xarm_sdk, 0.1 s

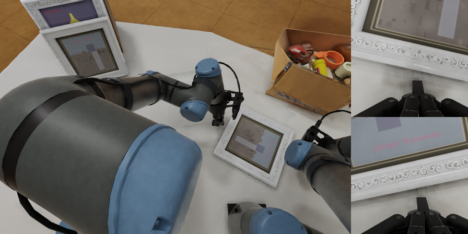R 226 -455 28, 9 15 -99, 74 -67 -3, 0. L 383 -187 24, -19 -32 -93, -94 32 8, 0. Camera 72 0 745, 43 2 -91, 1 -100 -1
right.set_servo_cartesian([226.2, -454.9, 28.3, -178.0, -9.6, 47.7])
right.set_gripper_position(0)
left.set_servo_cartesian([383.4, -186.5, 24.1, 175.0, -21.6, -107.1])
left.set_gripper_position(2)

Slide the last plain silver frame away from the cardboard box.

right.set_servo_cartesian([229.1, -448.8, 24.4, -177.9, -9.6, 47.7])
left.set_servo_cartesian([379.7, -192.6, 19.1, 175.0, -21.6, -107.1])
left.set_gripper_position(1)
